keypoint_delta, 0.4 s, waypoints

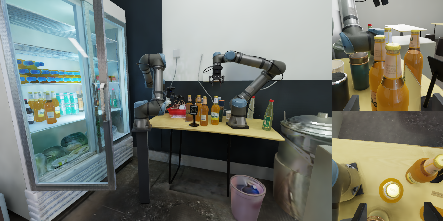R 461 63 1415, -8 94 -34, -98 -1 20, 70. L 161 193 1600, 78 19 -59, -60 0 -80, 88. Camera 362, 0 20 98, 100 1 0

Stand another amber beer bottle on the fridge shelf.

R500500500504500499496500501 L576504443500498499501499499
